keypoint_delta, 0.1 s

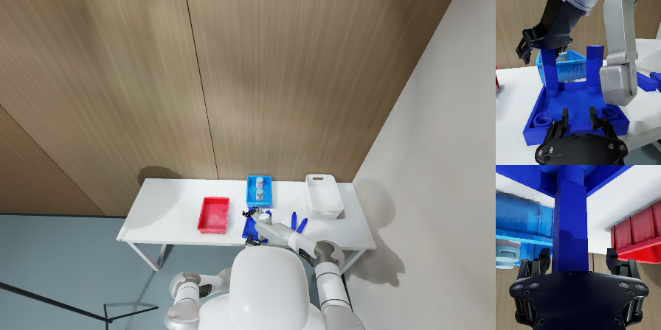R -2 1156 712, -34 64 69, -90 -1 -44, 64. L 32 1231 576, 30 3 95, 95 -1 -30, 35. Camera 1269, -1 72 69, 100 1 0

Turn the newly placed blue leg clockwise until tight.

R513500506470499490504501494 L495511493493510503501508499
